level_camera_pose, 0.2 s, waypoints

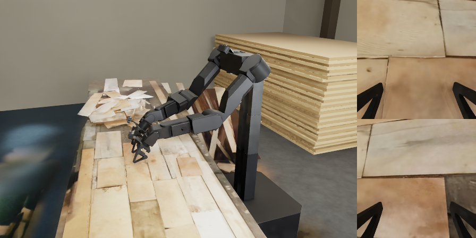R -267 760 1724, -61 76 -22, -21 12 97, 100. L -234 773 1544, -64 77 -6, -19 -8 98, 99. Camera 798, 0 34 94, 100 0 0
R433690681439576478479512597100 L441693636436577494481492598099

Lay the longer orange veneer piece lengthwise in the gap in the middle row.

R435685688438576481482509598100 L446685630434575491478492597100
